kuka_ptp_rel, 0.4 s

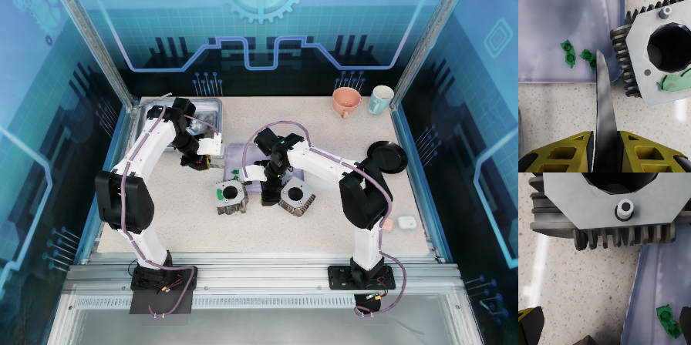R joints 41 111 86 -54 -20 -57, 272 3 94, -9 38 -92, 98 19 -2, 92. L joints -12 102 91 -74 21 80, 327 176 168, 1 -37 -93, -100 4 -3, 17. Camera -169 2 960, 50 1 -86, 0 -100 -1

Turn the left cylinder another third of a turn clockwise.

R: PTP_REL {A1 -0.15, A2 -0.02, A3 0.01, A4 -0.24, A5 -0.17, A6 -0.05}
R: GRIP(93.0)
L: GRIP(0.0)
